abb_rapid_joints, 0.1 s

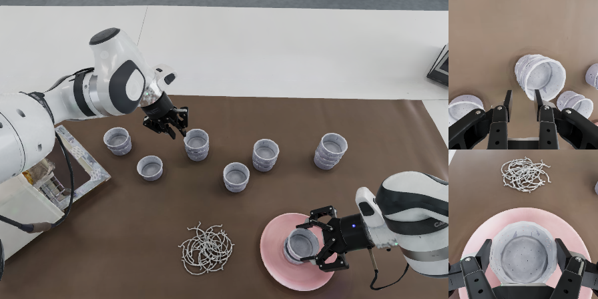R joints 15 -12 -4 -157 72 130 -132, 359 -186 77, 0 76 -65, 100 -3 -4, 77. L joints -14 31 -9 -87 -17 123 -9, 673 140 111, -1 -33 -94, 0 -94 33, 32. Camera 151 16 792, 56 -2 -83, 0 -100 2
T_ROB_R: MoveAbsJ [15.1,-12.2,-4.2,-157.2,72.4,130.0,-132.1], vmax, fine, tool0;
T_ROB_R: g_MoveTo 77.4;
T_ROB_L: MoveAbsJ [-13.9,30.9,-8.8,-87.5,-16.7,123.2,-8.8], vmax, fine, tool0;
T_ROB_L: g_MoveTo 32.2;

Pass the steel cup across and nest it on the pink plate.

T_ROB_R: MoveAbsJ [15.6,-8.8,-4.2,-156.5,75.0,130.7,-135.6], vmax, fine, tool0;
T_ROB_R: g_MoveTo 36.8;
T_ROB_L: MoveAbsJ [-14.5,33.2,-9.1,-87.4,-16.6,126.0,-8.9], vmax, fine, tool0;
T_ROB_L: g_MoveTo 31.7;
